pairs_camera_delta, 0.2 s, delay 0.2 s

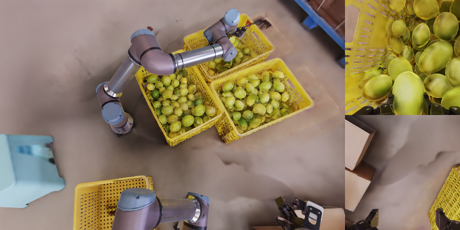R 438 355 649, 39 1 92, -57 -78 24, 88. L 380 -525 1181, 25 -9 96, -57 79 22, 46. Camera 1158, 0 -32 -95

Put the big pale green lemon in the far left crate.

R: grip=+1 | L: position x=+7 y=+4 z=+17 rotation rx=+0.0 ry=+0.1 rz=+0.0 grip=-41
